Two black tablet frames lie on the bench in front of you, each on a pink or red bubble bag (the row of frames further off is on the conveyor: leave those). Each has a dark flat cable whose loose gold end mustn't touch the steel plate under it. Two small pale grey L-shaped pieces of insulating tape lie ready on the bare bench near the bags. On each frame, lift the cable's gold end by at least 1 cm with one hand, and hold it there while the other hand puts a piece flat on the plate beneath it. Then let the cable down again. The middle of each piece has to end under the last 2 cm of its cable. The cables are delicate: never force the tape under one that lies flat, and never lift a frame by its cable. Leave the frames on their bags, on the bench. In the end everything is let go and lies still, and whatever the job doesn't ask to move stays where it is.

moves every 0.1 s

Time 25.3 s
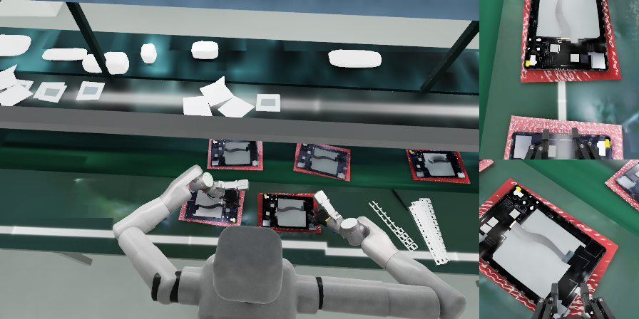C561 R592810357470579554582493557030e645716263 L509817371559581501501500400030e412757318

R513503494500508501500 L494501499
R515503493501509501500 L492501501501500502500
R515504492501509500500 L491502500501501503500
R510504493500506500500 L494501499
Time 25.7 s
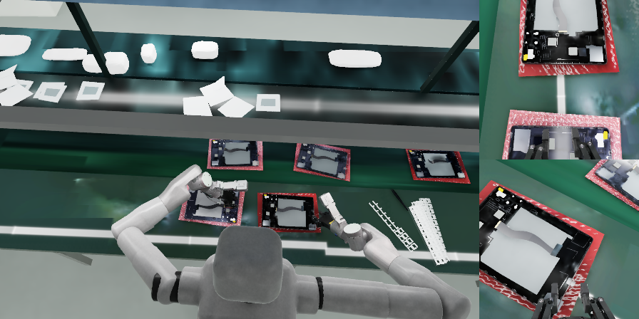C561 R597811355475577558588493547030e644712261 L506817371557583500500500400030e411756318

R510503494500505500500 L495501500
R513503495500507501500 L493502500500501502500
R515504493500509501500 L492502500
R515504493501509500500 L492502501500501502500
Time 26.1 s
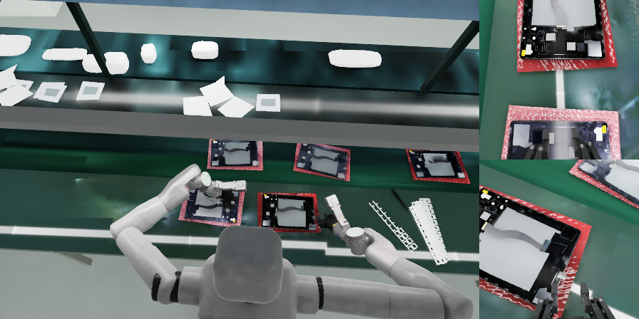C561 R602811354481576562593494537030e644710260 L504817371555584499498500400030e411755318

R510503494500506500500 L494502500
R510503494500506501500e499492502 L494502500501500502500
R513503495501508501500e498491502 L492502500501501502500
R515506491500509500500 L492502500500501502500
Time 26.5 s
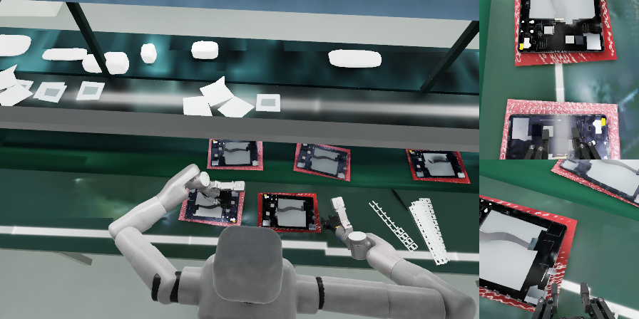C561 R607812353486575565596494527030e643707260 L502818371553585499497500400030e410754318

R514505492500508500500 L492502501500501502500
R509504494500505500500 L494501501
R510504495500506501500 L494501501501500502500
R513504494501508501500 L493502500501501503500
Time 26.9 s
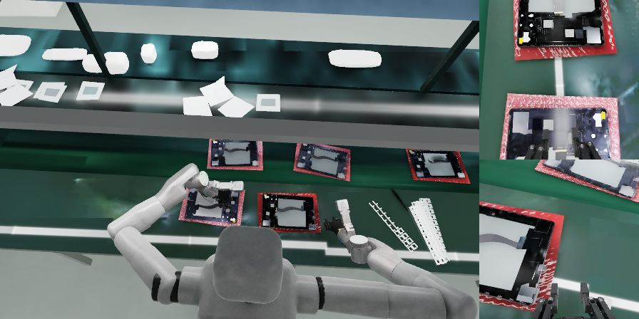C561 R611812351492574567598495517030e643706260 L499818371551586498496500400030e409753318

R516505493501509500500 L492502499
R515505493500509501500 L492502499500501502500
R509504495500506501500 L494502500
R511504495500506500500 L495501500
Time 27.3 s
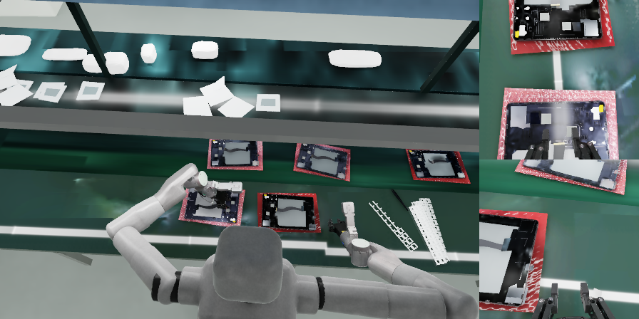C561 R616813350498573569600496507030e643705260 L497819370549587498495500400030e409752318

R513505495501507500500 L493502500500501502500
R514506495501508501500 L492502500e497492501
R513506494500508501500 L493502501501501502500e497492501
R511505495500506500500 L493502501
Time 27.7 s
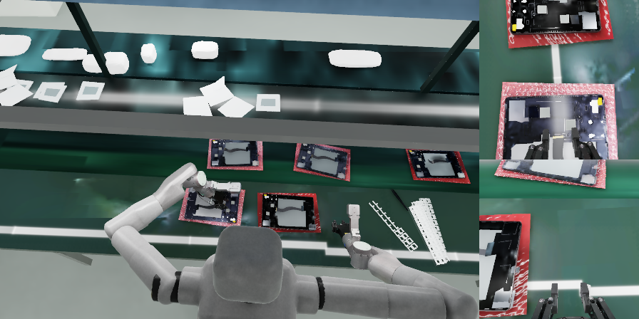C561 R621814349505571570600497496030e643705260 L495820370547588497494500400030e408750318

R509505496500506500500 L494502500500500502500
R509506497500506501500 L495501500
R507506498500505501500 L495501501501501501500
R507506498500504500500 L495502501
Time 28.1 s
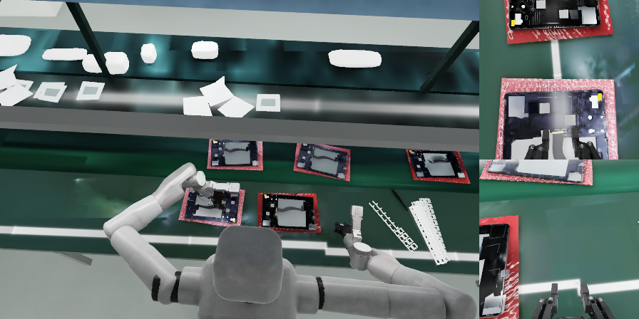C561 R624816348509571570599498489030e643706260 L493820370546589497493500400030e407750318

R506505497500504500500 L495502500500500502500
R506505497500504501500 L496502500
R506505497500503501500 L497501500
R505505498500503500500 L497501500e499493502
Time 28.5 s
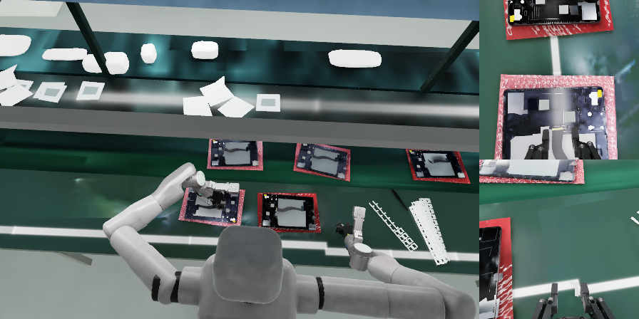C561 R627817348512570570599499484030e643707260 L492820370545589497494499400030e407749318

R504505498500503500500 L497501500e499492502
R504504498500503500500 L496501501501501501500
R504504497 L498501500
R503504498500502500500 L498501500
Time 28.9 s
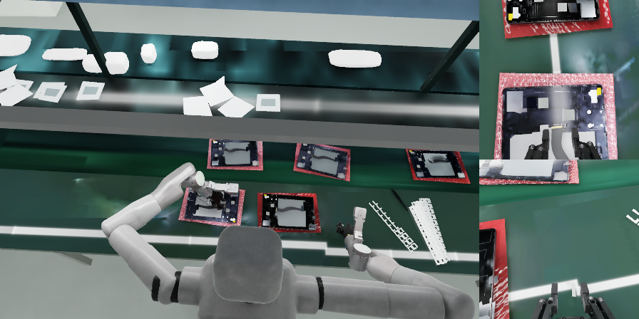C561 R628817348515570570598499481030e643708261 L491820370545589497493500400030e407747318

R503505499500502501500 L497501500500500501500
R503506499500503501500 L497501500
R503506499500503500500 L497501500
R502506499500503500500 L496501500500501501500
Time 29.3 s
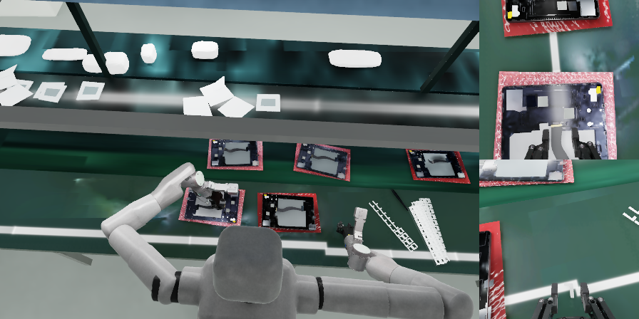C561 R629819348517570570597500477030e644710261 L490820370544590496493499400030e407747318

R502506499 L496501500
R503506499500503500500 L497501501
R503505499 L497502501500500501500
R500504498 L498501501e500494502
